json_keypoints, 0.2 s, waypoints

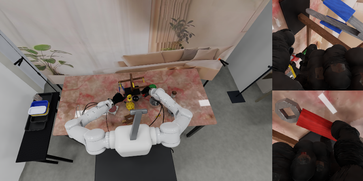R 528 -136 81, -18 41 -89, -94 -34 3, 15, tips 18 -129 196, 10 -162 195, 8 -122 129, 21 -120 123, 32 -118 111. L 502 87 140, 44 -32 -84, 46 -72 52, 35, tips -11 118 190, -11 169 193, -1 122 125, 9 123 120, 18 125 101. Camera -197 -17 1426, 50 -3 -86, -9 -100 -2
{"right": {"points": [549.5, -184.9, 188.0, 544.8, -129.8, 80.0, 511.6, -141.7, 81.2], "thumb": [17.7, -128.9, 195.9], "index": [10.2, -161.6, 194.8], "middle": [8.3, -121.7, 129.5], "ring": [21.2, -120.3, 123.2], "little": [31.5, -117.8, 111.2]}, "left": {"points": [449.3, 124.6, 240.4, 515.1, 66.6, 154.0, 489.7, 106.6, 125.5], "thumb": [-11.2, 118.1, 190.2], "index": [-11.0, 169.1, 192.7], "middle": [-0.8, 121.7, 125.4], "ring": [8.8, 122.9, 119.8], "little": [17.8, 124.8, 100.5]}}

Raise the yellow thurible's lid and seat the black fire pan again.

{"right": {"points": [538.4, -197.4, 187.5, 519.1, -143.6, 81.5, 501.2, -152.4, 82.2], "index": [10.1, -161.7, 194.8], "middle": [8.2, -121.7, 129.4]}, "left": {"points": [454.5, 139.0, 235.7, 508.6, 73.8, 146.5, 479.8, 110.8, 118.6]}}
